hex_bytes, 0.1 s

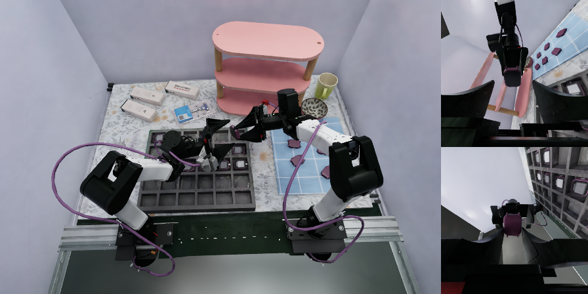R 40 708 483, -97 23 2, 20 89 -41, 40. L 9 714 477, 98 -12 15, 18 89 -41, 91. Camera 938, -3 86 51, 100 3 0

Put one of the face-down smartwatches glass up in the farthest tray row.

8007FB800800800800AE57FC7FB7FC800800800000
